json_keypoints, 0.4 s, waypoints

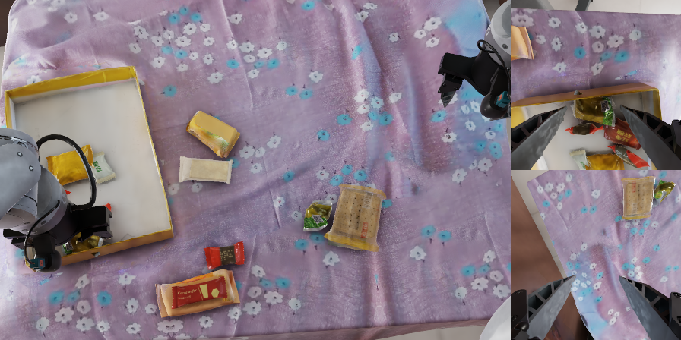R 294 -444 157, 0 0 -100, 71 71 0, 65. L 408 155 46, -2 -4 -100, 32 95 -5, 81. Camera 100 2 825, 34 -17 -93, -44 -90 0
{"right": {"points": [294.2, -444.3, 277.4, 263.6, -474.5, 157.5, 324.1, -414.1, 157.3]}, "left": {"points": [410.6, 159.7, 165.6, 424.0, 202.4, 43.4, 391.6, 106.9, 48.2]}}

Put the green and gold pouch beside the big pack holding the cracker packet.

{"right": {"points": [294.5, -444.3, 277.6, 263.9, -474.5, 157.7, 324.3, -414.2, 157.5]}, "left": {"points": [412.0, 159.6, 167.1, 424.9, 200.1, 44.9, 394.2, 108.9, 49.4]}}
